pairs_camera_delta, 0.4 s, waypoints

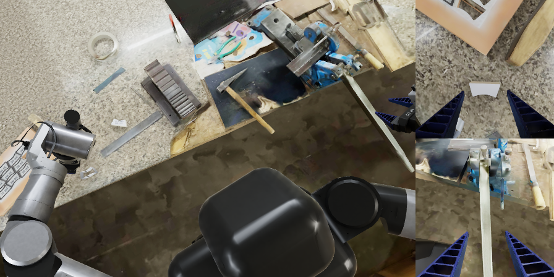R 549 -99 922, -47 -37 80, 74 -66 13, 61. L -434 50 975, -37 16 91, 6 -98 19, 70. Camera 989, 0 -20 -98

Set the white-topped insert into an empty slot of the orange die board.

R: position x=+0 y=+0 z=+0 rotation rx=+0.0 ry=+0.1 rz=+0.0 grip=+1 | L: position x=-2 y=+1 z=-1 rotation rx=+0.1 ry=+0.4 rz=+1.9 grip=-1
